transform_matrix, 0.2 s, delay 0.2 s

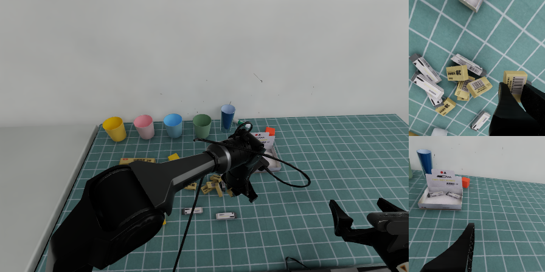R 177 -318 177, 93 -10 -35, -5 -99 15, 100. L 274 -52 73, 2 -2 -100, -84 -54 0, 20. Camera 25 49 603, 66 -3 -75, -3 -100 1
right matrix: 0.360 -0.049 0.932 0.177 0.120 -0.988 -0.098 -0.318 0.925 0.147 -0.350 0.177; gripper: 0.100
left matrix: 0.543 -0.839 0.018 0.274 -0.839 -0.543 -0.023 -0.052 0.029 -0.003 -1.000 0.073; gripper: 0.020

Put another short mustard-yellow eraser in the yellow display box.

right matrix: 0.360 -0.049 0.932 0.177 0.121 -0.988 -0.098 -0.318 0.925 0.148 -0.349 0.178
left matrix: 0.708 -0.706 0.005 0.288 -0.706 -0.708 -0.001 0.009 0.004 -0.002 -1.000 0.085; gripper: 0.014
